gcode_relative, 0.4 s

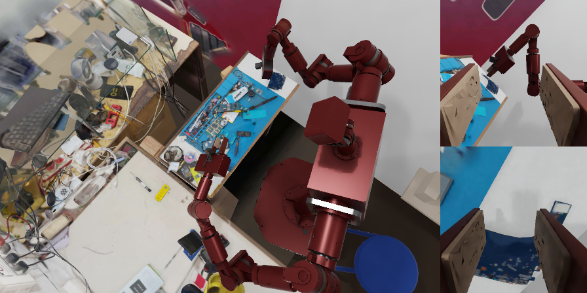R 370 -459 61, 0 -1 -100, 29 -96 1, 29. L 426 21 282, 1 -100 0, -70 0 71, 37. Camera 298 379 1438, 10 -28 -96, -94 -35 0

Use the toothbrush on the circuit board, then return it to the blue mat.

T1 G91 G1 X-59.6 Y96.2 Z4.2 A0.5 B0.0 C27.6 S28.9
T2 G91 G1 X0.0 Y0.0 Z0.0 A0.0 B0.0 C0.0 S36.5
